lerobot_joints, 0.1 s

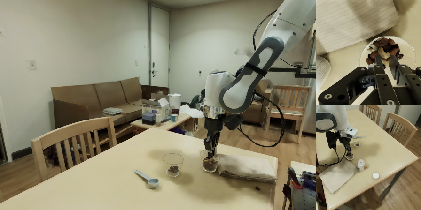R joints -1 3 2 -149 0 153 4, 439 9 73, 0 0 -100, 3 100 0, 18. Camera 226 758 471, 53 -81 -24, -84 -55 0
{"j1.pos": -0.7, "j2.pos": 3.4, "j3.pos": 1.8, "j4.pos": -149.2, "j5.pos": 0.5, "j6.pos": 153.0, "j7.pos": 3.8, "grip.pos": 20}

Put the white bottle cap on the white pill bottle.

{"j1.pos": -0.6, "j2.pos": 3.0, "j3.pos": 1.8, "j4.pos": -149.5, "j5.pos": 0.5, "j6.pos": 152.8, "j7.pos": 3.8, "grip.pos": 20}
